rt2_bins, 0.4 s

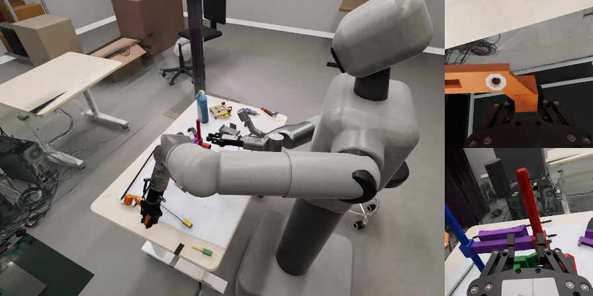R 459 -29 202, 97 23 -2, 21 -94 -25, 25. L 506 348 103, 12 53 -84, -96 29 4, 22. Camera 95 614 844, 32 -65 -69, -90 -44 0

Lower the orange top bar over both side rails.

0 126 127 130 149 133 141 162 129 113 161 121 135 109 255
